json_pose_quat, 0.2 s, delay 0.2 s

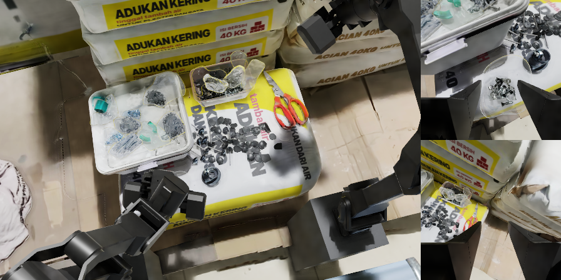R 350 -271 379, 52 0 -85, 37 -90 23, 39. L 180 109 53, 55 -28 -79, -41 -91 4, 51. Camera -86 79 1025, 35 -9 -93, -25 -97 0
{"right": {"position": [0.350, -0.271, 0.379], "rotation": [0.060, 0.937, 0.217, 0.266], "gripper": 0.039}, "left": {"position": [0.180, 0.109, 0.053], "rotation": [0.085, 0.925, -0.190, 0.317], "gripper": 0.051}}

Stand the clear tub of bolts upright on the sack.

{"right": {"gripper": 0.040}, "left": {"position": [0.179, 0.109, 0.046], "rotation": [0.085, 0.926, -0.190, 0.314], "gripper": 0.044}}
